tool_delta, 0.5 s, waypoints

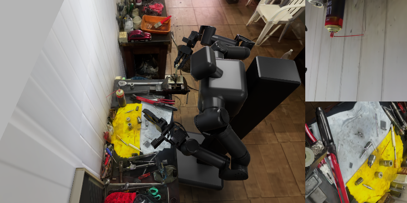R 178 1015 952, -47 67 -58, -77 0 64, 23. L -48 998 558, -72 12 68, -14 -99 3, 45. Camera 1276, 0 84 54, 100 0 0

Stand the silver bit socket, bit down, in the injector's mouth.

R491497510500500500477 L500500500500500500501
